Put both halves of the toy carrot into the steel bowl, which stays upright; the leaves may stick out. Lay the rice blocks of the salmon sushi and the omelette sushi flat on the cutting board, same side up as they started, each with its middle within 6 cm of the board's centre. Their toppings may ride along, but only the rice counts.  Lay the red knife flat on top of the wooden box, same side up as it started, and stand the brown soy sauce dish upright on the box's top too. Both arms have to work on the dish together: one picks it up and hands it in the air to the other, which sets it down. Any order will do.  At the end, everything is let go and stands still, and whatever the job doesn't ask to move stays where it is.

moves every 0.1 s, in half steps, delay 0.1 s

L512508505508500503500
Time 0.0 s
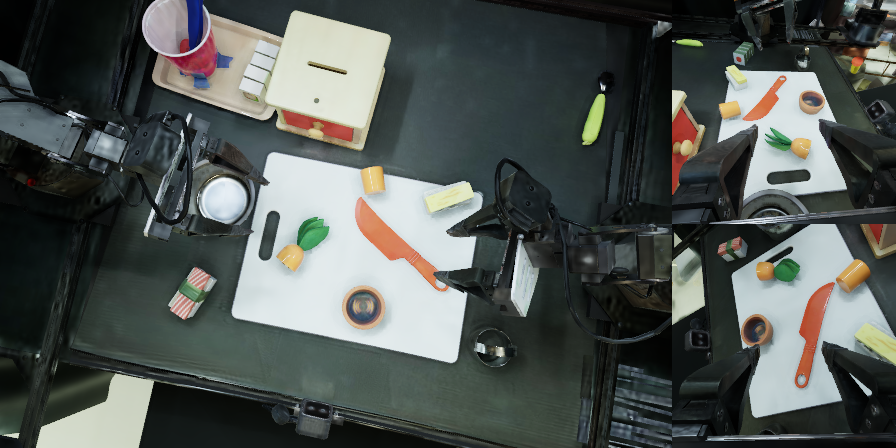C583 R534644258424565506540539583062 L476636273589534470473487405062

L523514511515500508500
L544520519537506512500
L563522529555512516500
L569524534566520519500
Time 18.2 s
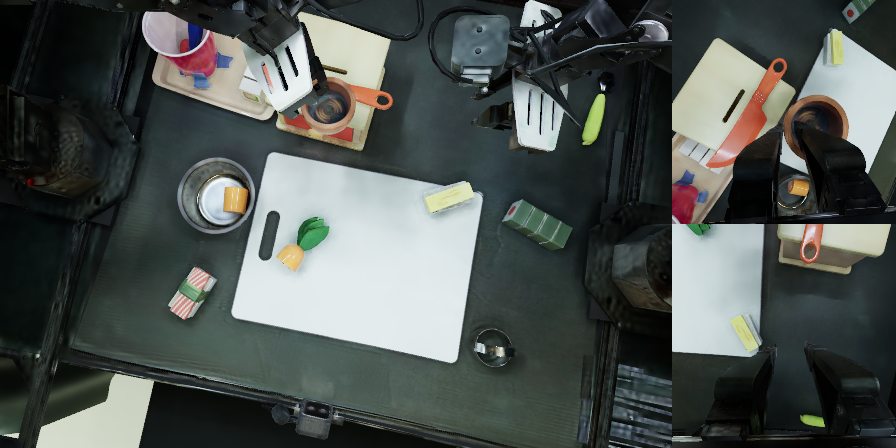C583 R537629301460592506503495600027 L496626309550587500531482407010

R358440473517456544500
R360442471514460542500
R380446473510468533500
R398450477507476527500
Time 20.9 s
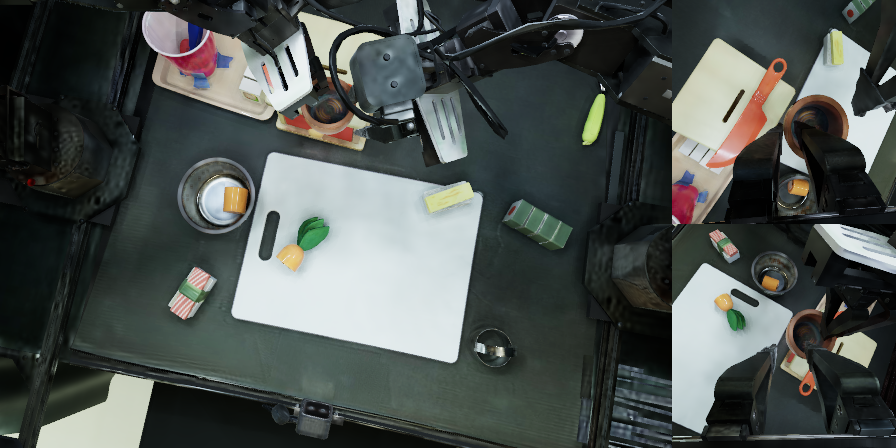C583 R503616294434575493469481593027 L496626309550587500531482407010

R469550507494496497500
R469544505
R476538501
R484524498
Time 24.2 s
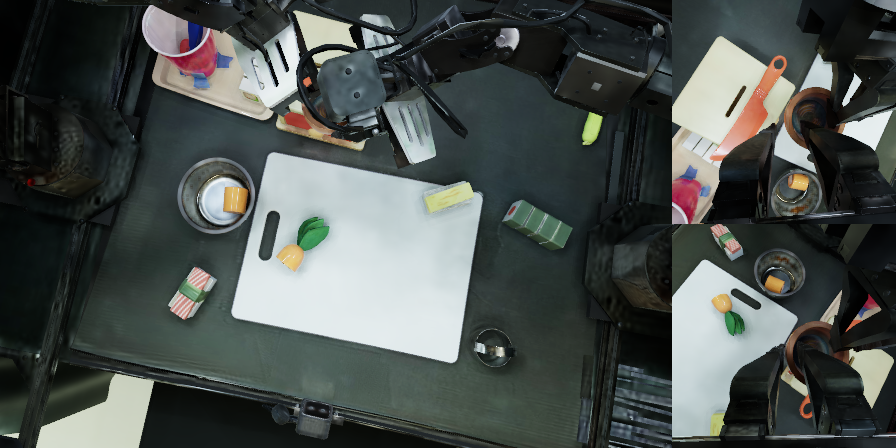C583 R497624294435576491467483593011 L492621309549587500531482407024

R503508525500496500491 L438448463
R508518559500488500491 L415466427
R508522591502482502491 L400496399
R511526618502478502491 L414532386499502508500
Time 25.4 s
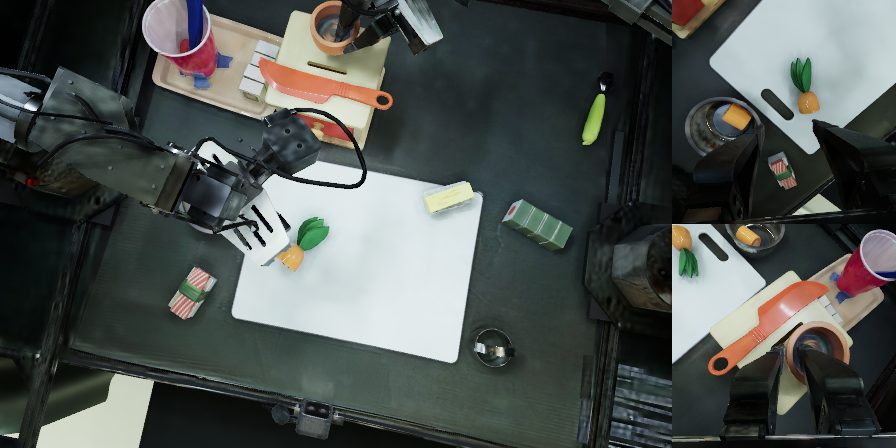C583 R501635327439575476445481581011 L477647268514599501566492425052

R500490504 L529588439493482527507
R500490502 L521562452496488518505
R500490502 L512542465499494512500
R502492504 L504522478499498506500
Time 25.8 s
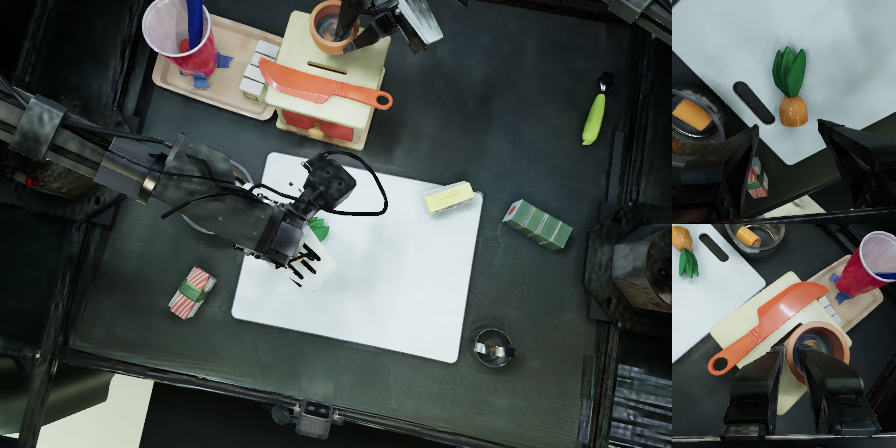C583 R501635327439575476445481581011 L482659261502600499573498432060

R502494504 L502508486
R502496504 L501502490
L499502490
L497502492
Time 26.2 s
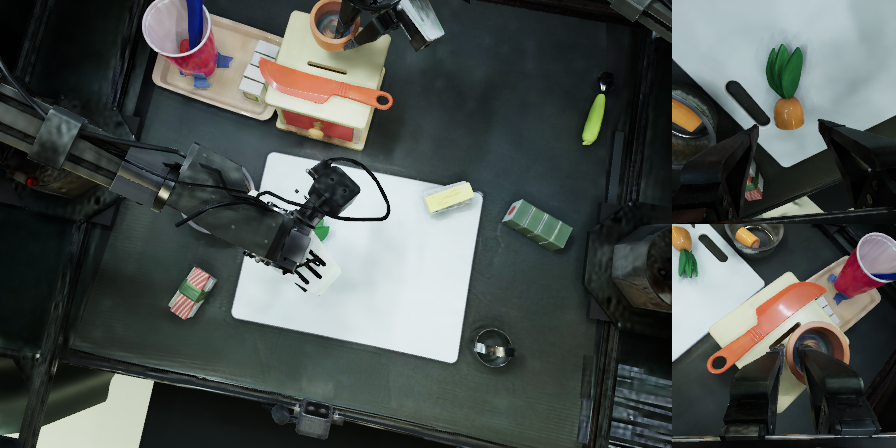C583 R501634327438575476445481581011 L482660260501600499573499432060

L499502492
L499500494
L498500496
hold
hold
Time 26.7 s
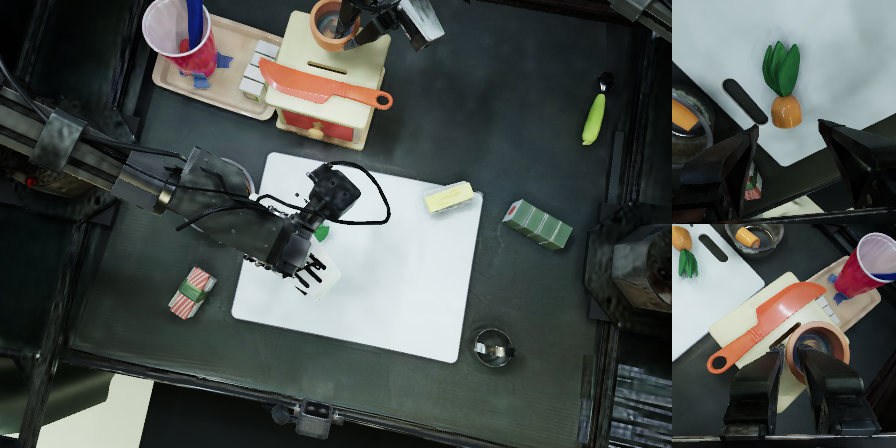C583 R501634327438575476445481581011 L482661259501600499573499432060

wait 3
R500498500501500492491 L498512500500492500500
R500500500502500486491 L500522498500482500500
R500524498502500486491 L498546498500482500500
R498548496501500488491 L494568499500488502500
R496552496499500492491 L492562503500494502500
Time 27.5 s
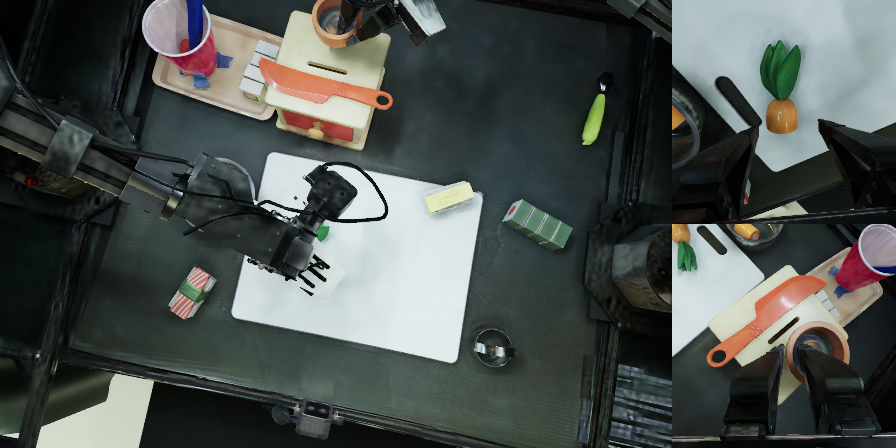C583 R501636329443579478444482581011 L483668258502600499580498440060

R499550494497500494491 L492548503
R501538490 L491528505
R501528490 L489518507
R501520490 L491510507
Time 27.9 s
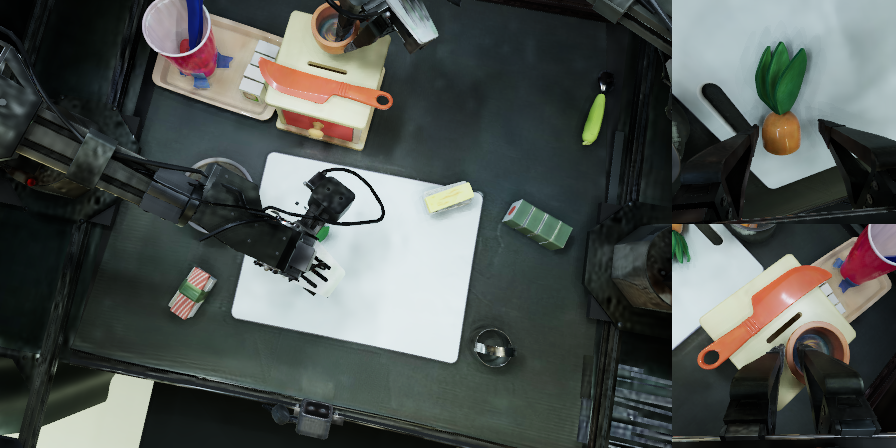C583 R501639329443579478444483581011 L483671257502600498580497440060

R501520490 L489510507
R501520490 L489508505502500504491
R501518490 L491508505502500502491
R499516492498498498517 L491508505502500502488
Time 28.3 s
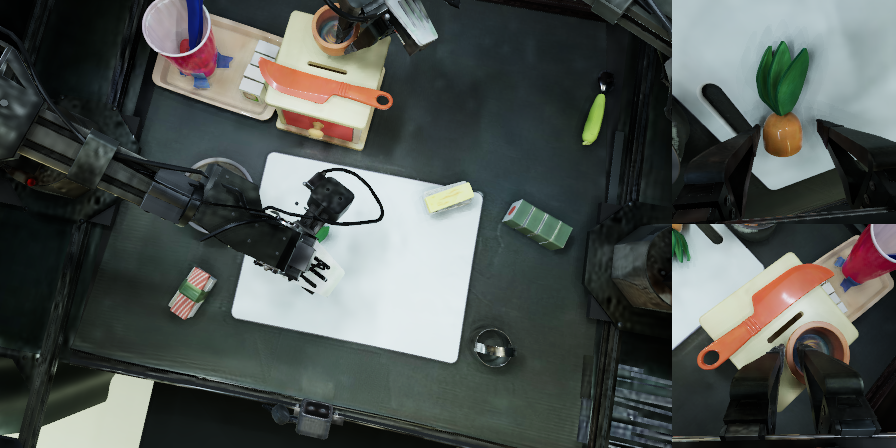C583 R501641329444580477444484581011 L482672258501600499580498440053

R499510494500498500517 L493506505502500502492
R500504498500500500512 L498504502500500500460
R500502498 L500502500500500500460
R504492500 L500486500500500500465
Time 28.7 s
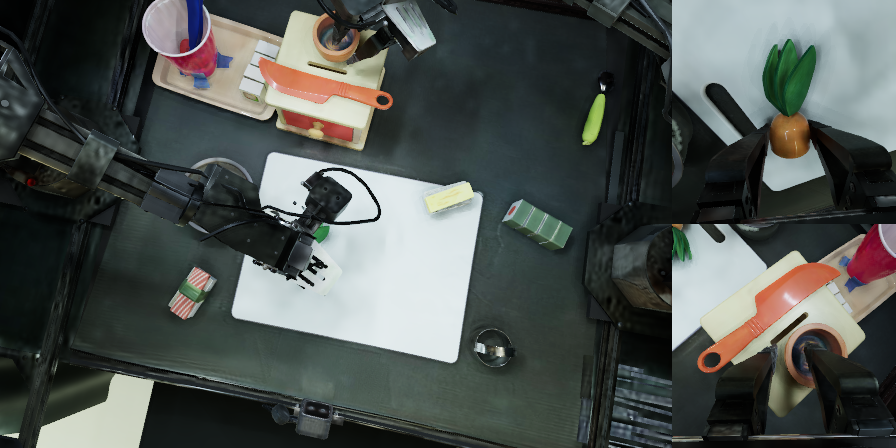C583 R501642328444580477443484581026 L481673258501600499580499440036

R506480501 L500472500500500500465
R512462505 L487442513503514494465
R517444510 L478414520504528484490
R538436488504504496500 L458410536507548475490
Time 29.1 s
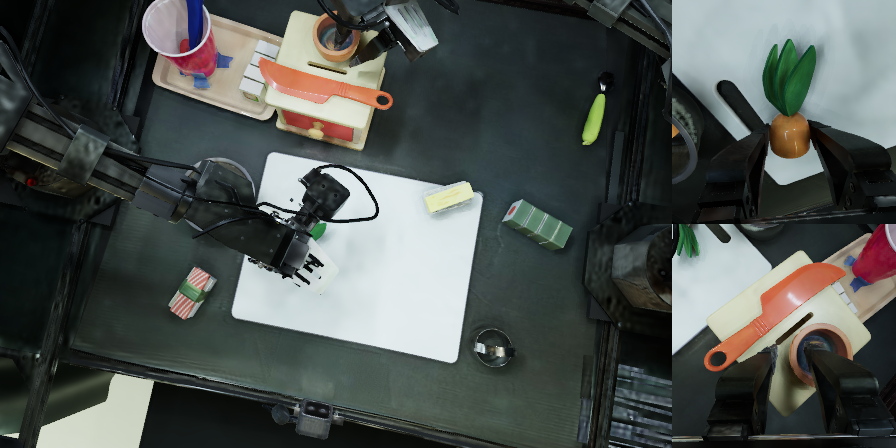C583 R502640326446580474442487580026 L479666260502600501576499435036

R558440468507510491500 L441420544509564469490
R577466436508516483500 L441440546512572465490
R586492415509518475500 L445456542512576463490
R586514395512520467500 L447470543512576463490
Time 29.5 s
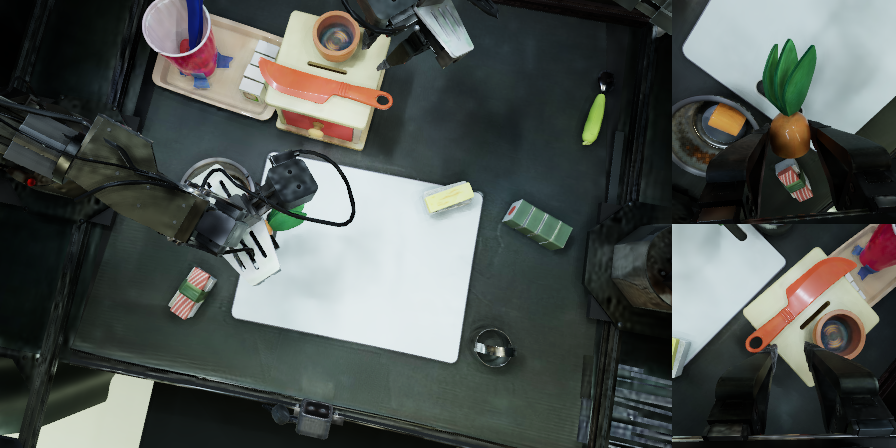C583 R514634317453586481448490585026 L469655269522598501541492409036

R590524391512522461500 L443476542512576463490
R590544395513524457507 L439482548512572463490
R589560403513526455507 L434486551512568465490
R582578414513524457519 L438496550509552473490
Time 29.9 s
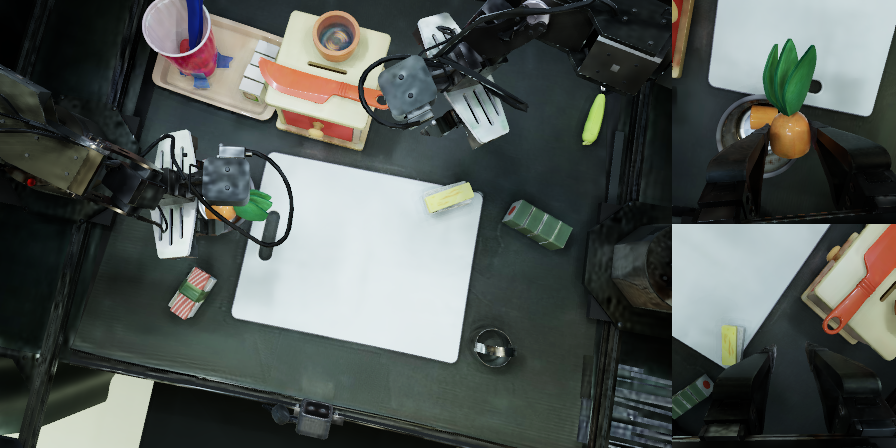C583 R530641297475596492462497592032 L458651277541591492492495400036

R577588420512520459516 L447502547506538481490
R563584436509514469518 L462504532503522488490
R550578451509510477511 L476504522501512494490
R533558471506506485509 L489504509500506498490
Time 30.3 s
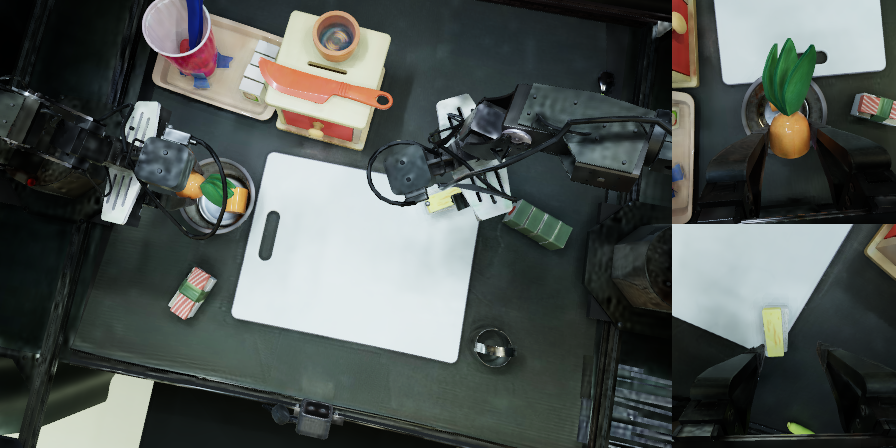C583 R541655283494600498472500596056 L450651283548587486473499404036

R522540484505504490505 L497504506
R515526494503502494500 L502504502
R506516499 L504502502
R504510502 L504502502
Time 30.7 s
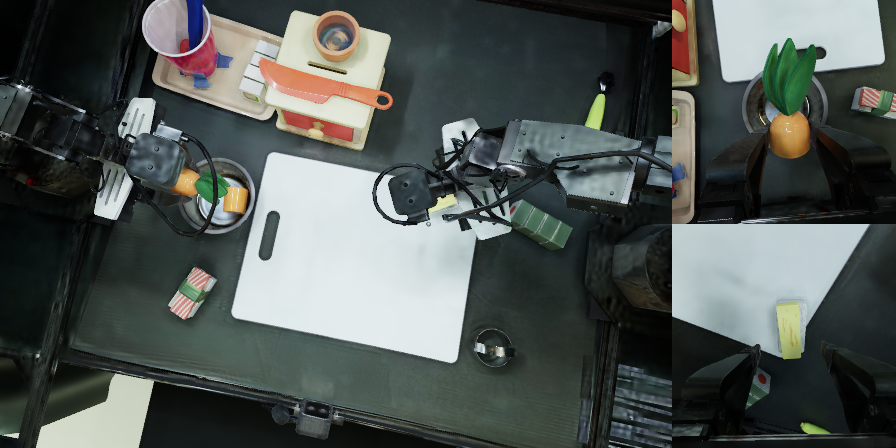C583 R544659281497600500474499596060 L449651284548587485473499404036

R504508504 L504502502
R504508502
R504508504
R502506502
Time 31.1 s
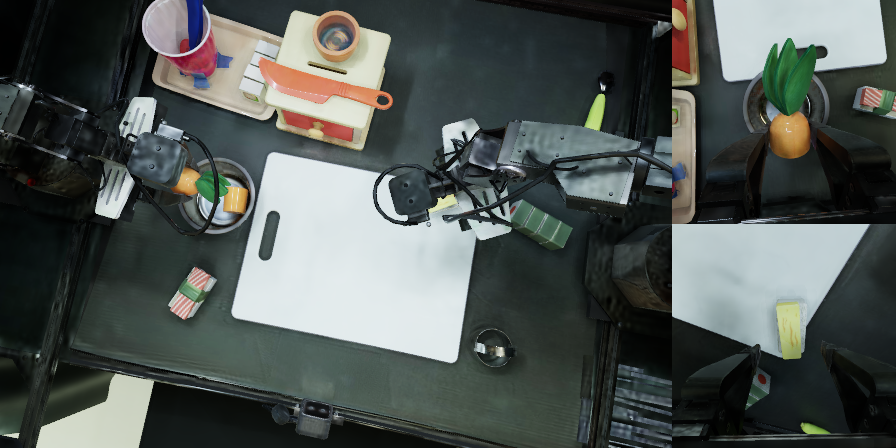C583 R544660281498600500473499596060 L449652284548587486473499404036

R502504500 L504498498
hold
L502496498
hold
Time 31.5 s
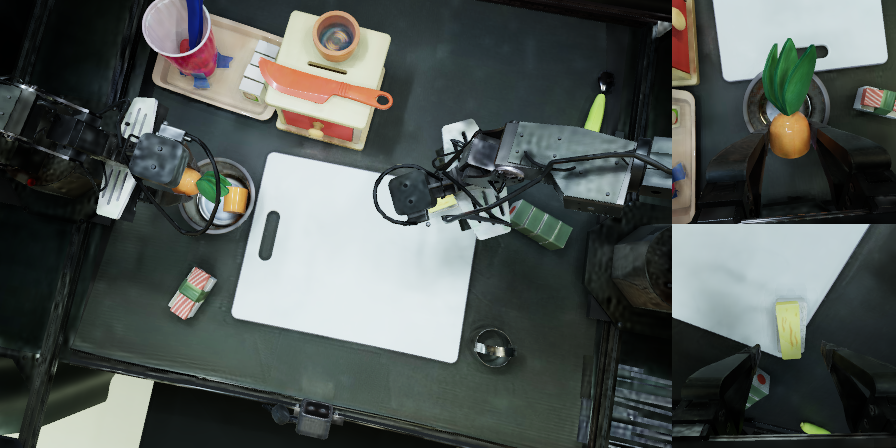C583 R544660281498600501474499596060 L450652284548587486472499404036

L502496498
L502496498
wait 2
R500514500 L502514498
R498530500 L500534498
R500550500 L496560500
R500562498500502498500 L492578499
R500552500 L492568501
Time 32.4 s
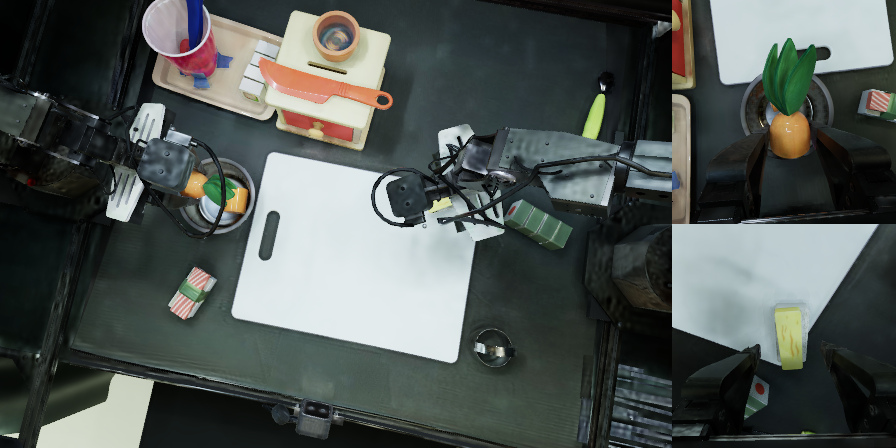C583 R544669281499600501474499597060 L451660283549586486472500404036

R500536498 L490550501
R500520500 L488532501
R502508500 L488522503
R502504500 L488516503
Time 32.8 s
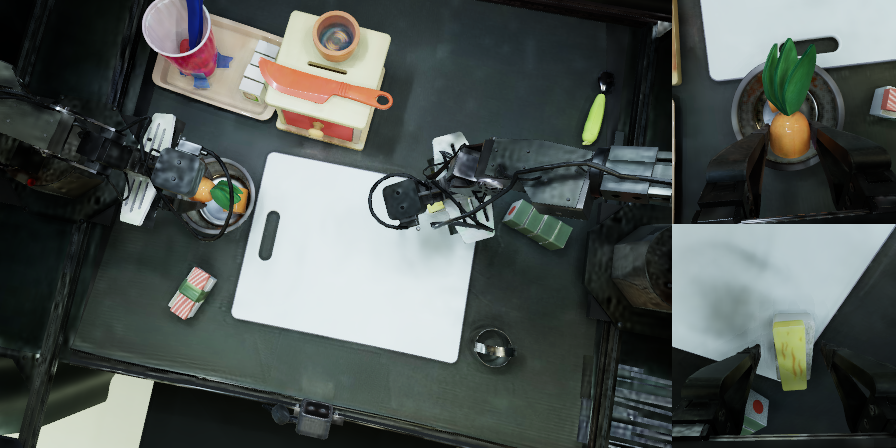C583 R544672281499600501475499597060 L451664283549586486473500404036

L488514503
R502502500500500500491 L488514503502500502514
R502502500500500500491 L488514503502500502510
R500502500500500500487 L490510501502502502507
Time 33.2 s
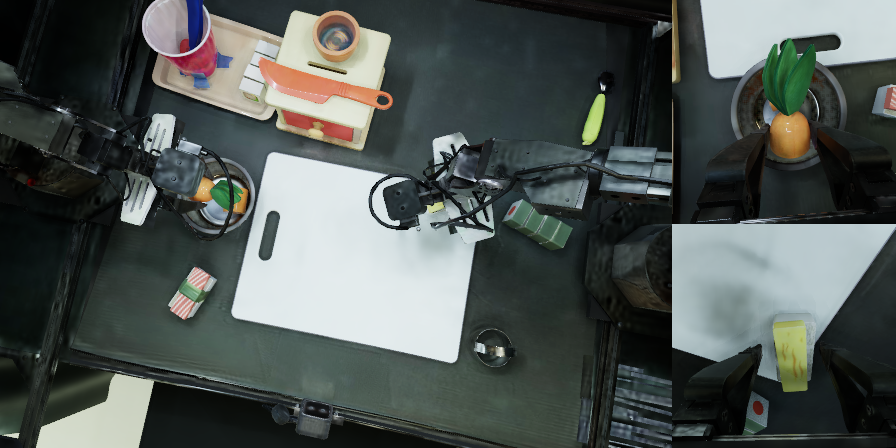C583 R544673281499600501475499597053 L450665284549586486473500404045

R500502500500500500491 L494508499
R500502500500500500460 L496494500
R500502500500500500460 L498478500
R500488500500500500465 L498448498
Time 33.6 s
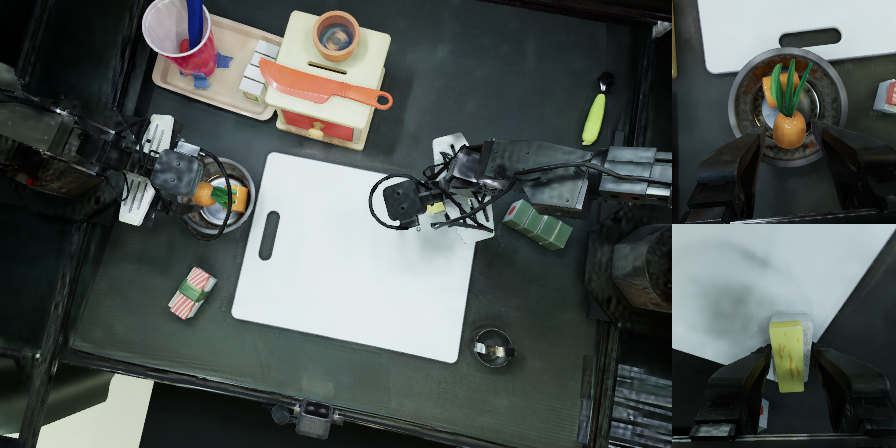C583 R544673281499600501475499597036 L449665284547587487473500404045

R500476500500500500465 L505420494
R485456486500488500465 L505430472506526501500
R463440472500476504490 L503454454516550504500
R432450444500452504490 L500476440519566506500
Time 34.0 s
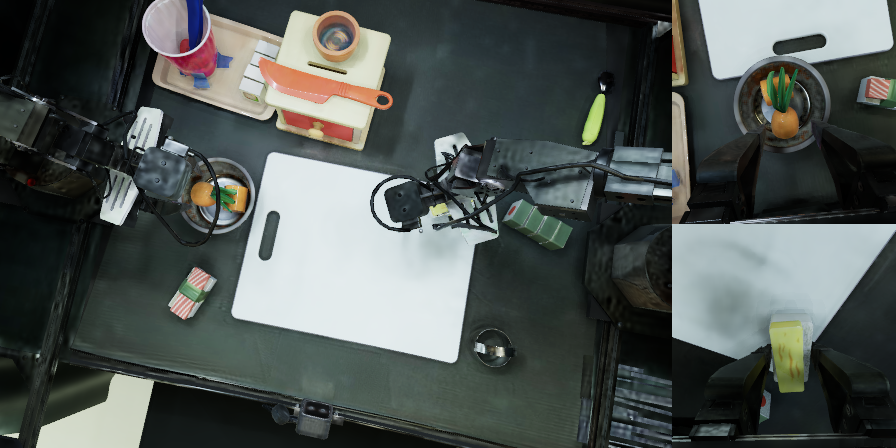C583 R543668279501600500469500595036 L448656281543589484459504409045

R409464426500434504490 L501488432521570506500
R404482419500424504490 L501496434521570508500
R410488422500424504490 L501498438521572508500
R419490433500436502490 L500498442519572508500
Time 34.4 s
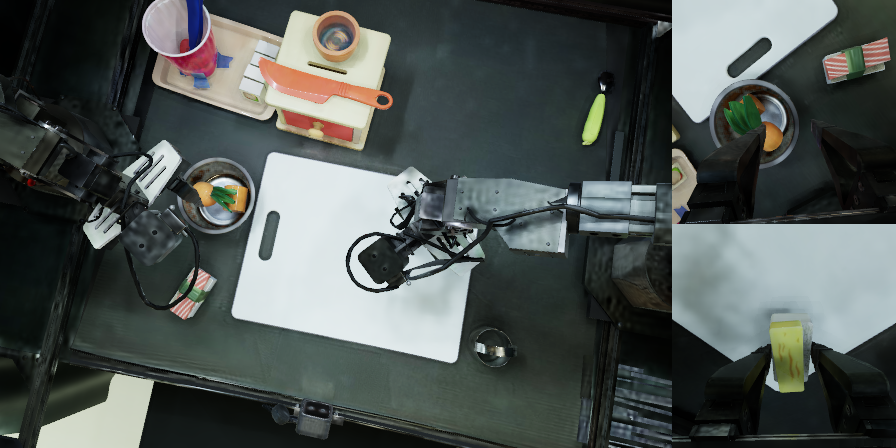C583 R529665266500600500431500572036 L447656269529594480422512439045

R424488438500446504490 L502498444519572506500
R441488453500464504490 L500502446521570506500
R455490465500478504490 L502502446521570506500
R471488485500490504490 L502502446521572508500
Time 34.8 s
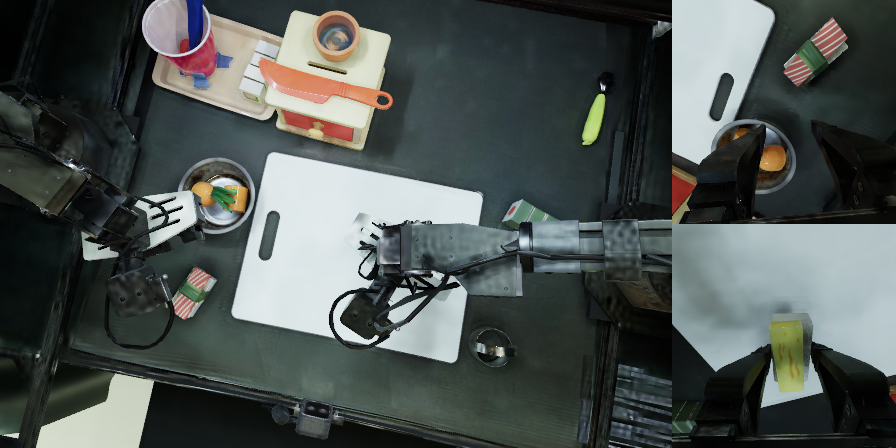C583 R519665257500600499415501552036 L446658259513598485401511489045

R483488494502494504490 L502502448521572506500
R488488499 L502506448519570506508
R488488497 L500506444519570506508
R488488499 L502506448517560506510
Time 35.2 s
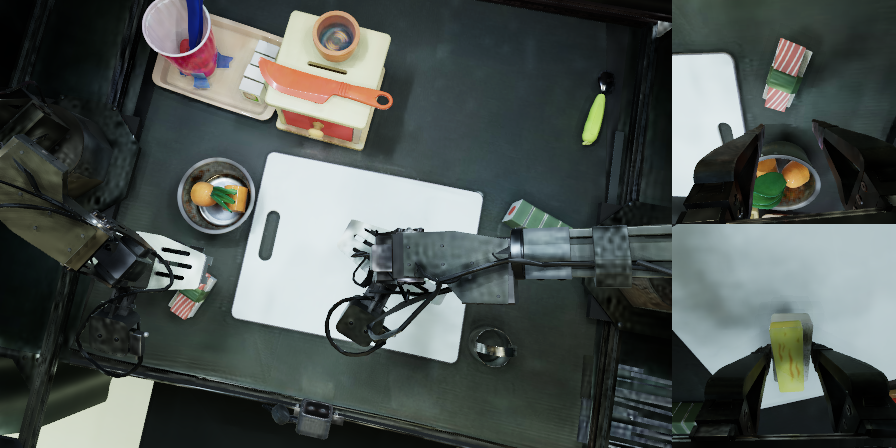C583 R519665256500600500414500551036 L445661252503600494405505529052

R488488499 L501506452515552506506
R492490497 L502502460510536503505
R494492497 L503500468506524501500
R496494500 L504494480500512498500
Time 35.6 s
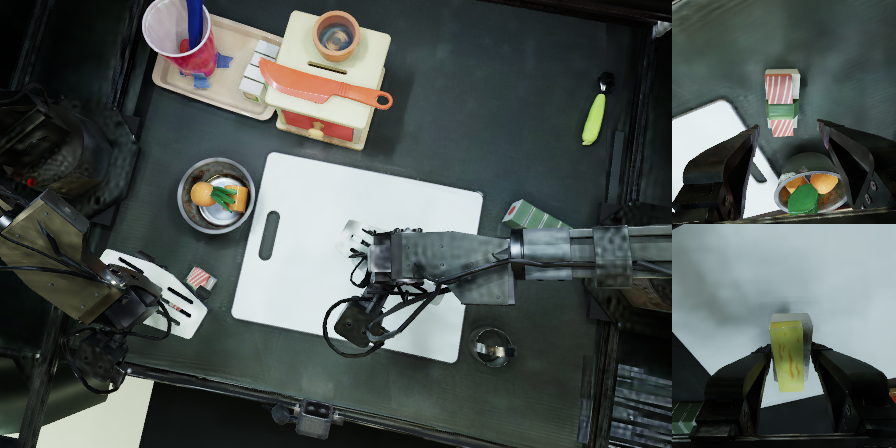C583 R517664256499600500414499551036 L444664245499600502416498554059

L505490488
L507488493
L507488493
L507488491
L507488491
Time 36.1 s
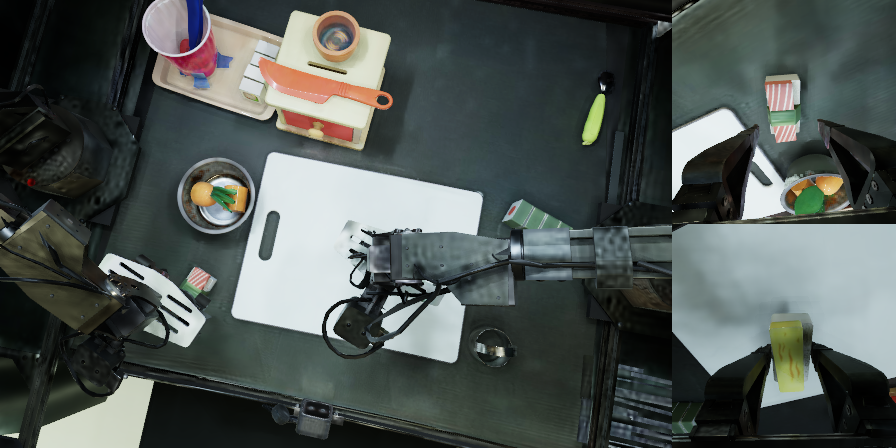C583 R517664256499600500414499551036 L444664245499600502416498555059

L505490494
L504492496
L502494498
L502494498
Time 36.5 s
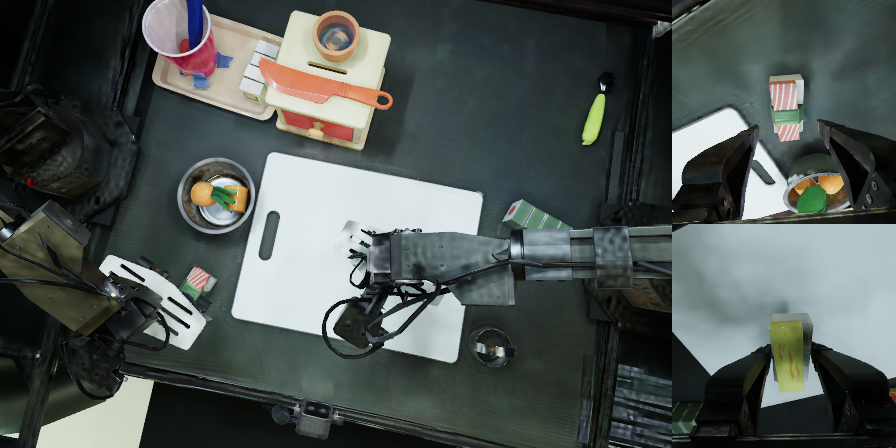C583 R517664256499600500414499551036 L444663244500600501417499555059

L500496500
hold
hold
hold
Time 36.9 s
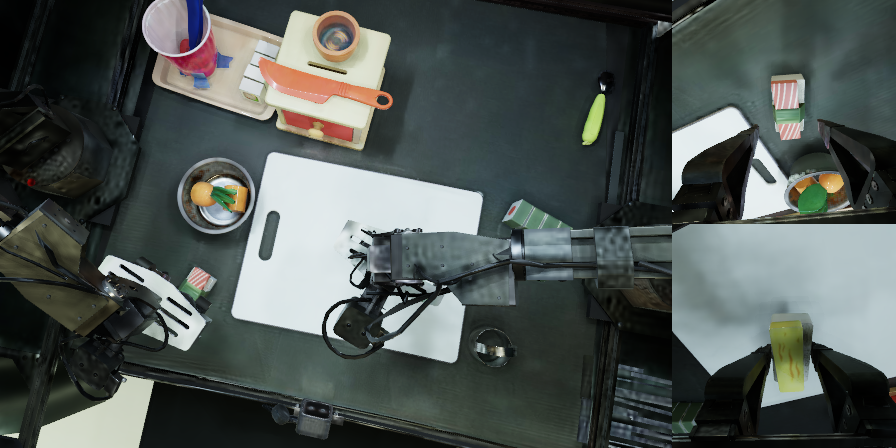C583 R517664256499600500414499550036 L445663244500600501417500555059

hold
R506508501500500496490 L500516500
R512514499499500492490 L500530500
R512534497499500492490 L498554502
R508552497499500494490 L493572507504498504500
R506552499 L493566511504498504500
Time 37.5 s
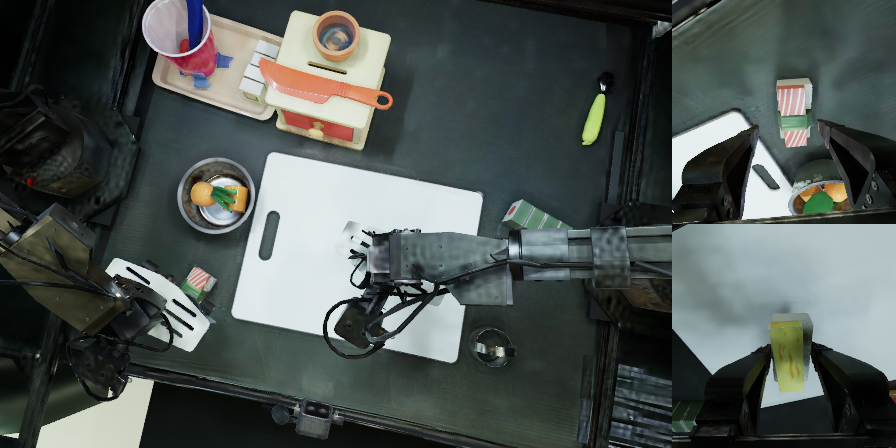C583 R517666256500600499414500550036 L446668242501600499417501555059

R510544501 L493550511
R512532499 L493532511
R512526499 L493522513
R512522499501500494490 L493516513
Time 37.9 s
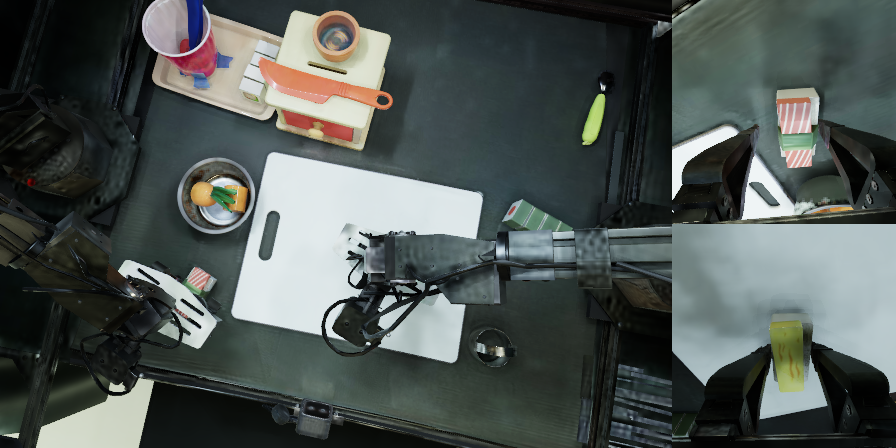C583 R517670256500600499414500550036 L446673242501600499417502555059

R514522500501500494490 L493516511
R514520500501500494490 L493514513504498502492
R512518501 L493514511504498502492
R512518499501500494517 L495510510504498502488
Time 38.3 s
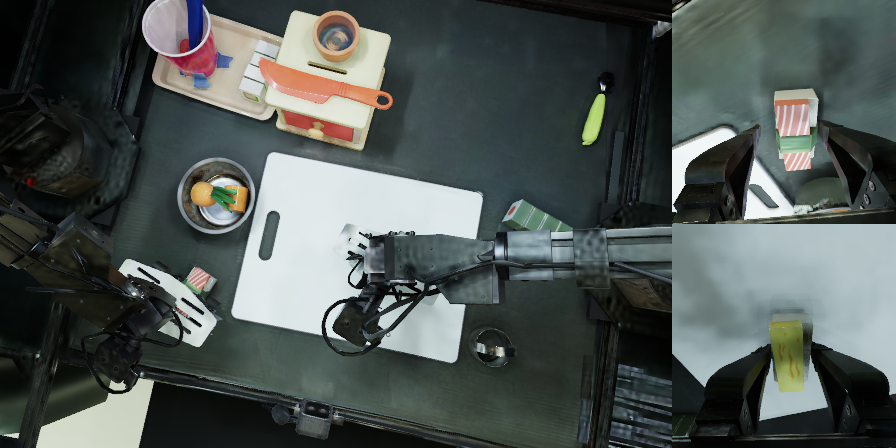C583 R517670256500600499414500550036 L445674243501600500417501555053

R512520501501502494517 L497508506502498502492
R510514501500502496514 L500506504502498502460
R506510501 L500502502500498500460
R502492500 L500488502500500500464
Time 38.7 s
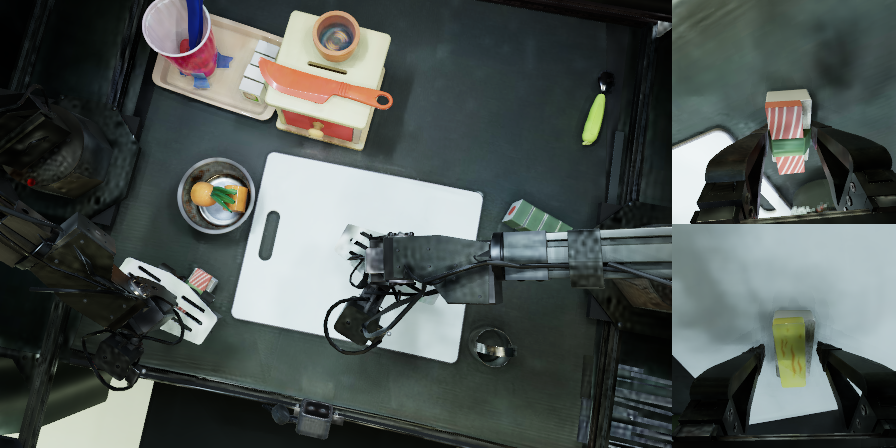C583 R518672256502600499414502550051 L445675244500600501416499555037

R500476500 L500474502500500500464
R502440500 L525446511500494500464
R496404498 L553422514498490498490
R518380482495500510500 L600420525496478496490
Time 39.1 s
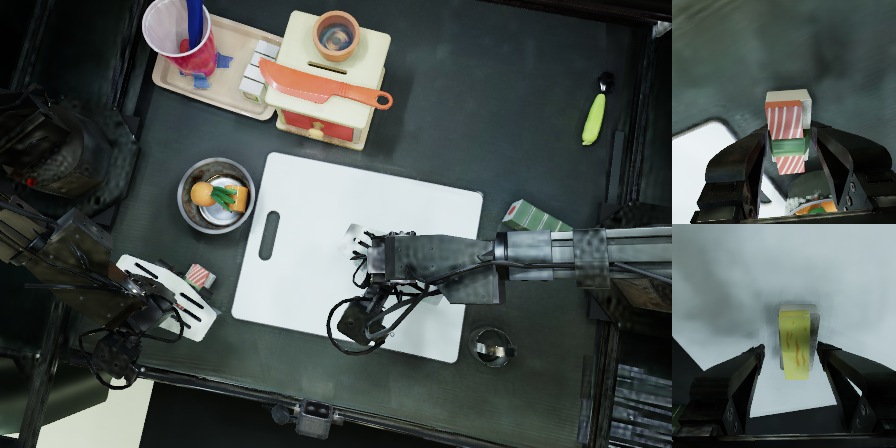C583 R520666256505600500414504551052 L447670246498600503414497552037

R546376463491500511500 L631428534496468496490
R581396440489500513500 L653450541496460496490
R609424425489500509500 L656468545498454498490
R624446417489498509506 L654488545498456498490
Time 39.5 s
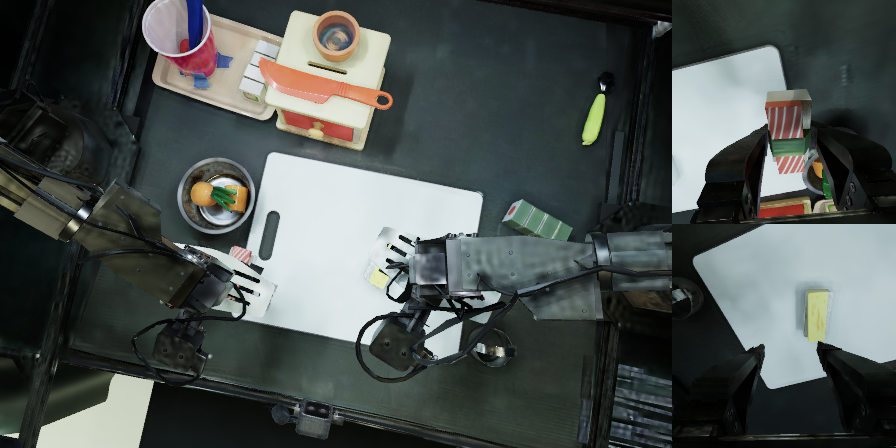C583 R532647248498600494414501551052 L470662254498600502405498530037

R628456415489498509506 L654500543498460496490
R628462417489498509506 L637508537498468496490
R625464419487498509500 L619508531498476496490
R610470429489498505500 L586500519498486496490
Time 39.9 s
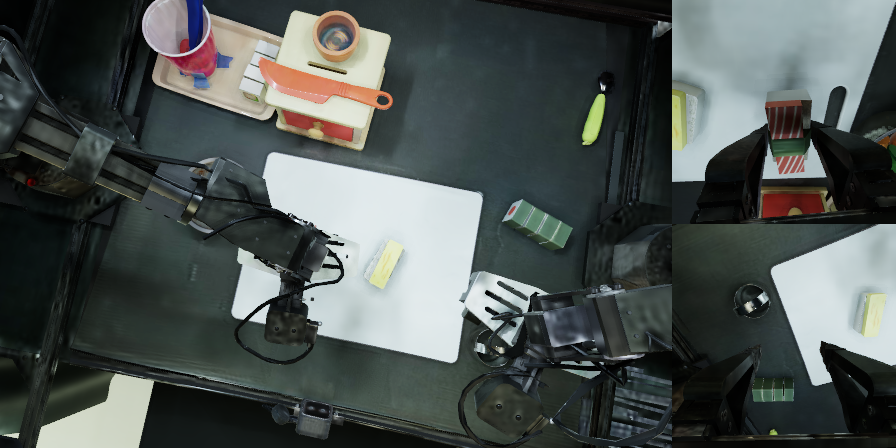C583 R557638231491599487414499551059 L495666262497600502400497507037

R597476438492498503500 L561494509499492494490
R567486457 L536486500499498494490
R543492472 L523484494
R519500488 L515482494
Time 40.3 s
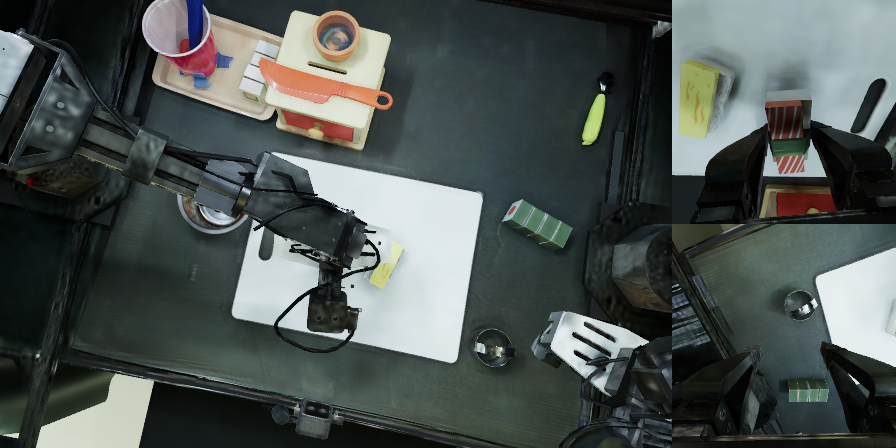C583 R569635224489598484414499550059 L500667263497600502400497505037

R509504495 L513482495
R502504498 L513482495
R502504498 L513482495
R500504498 L511482495
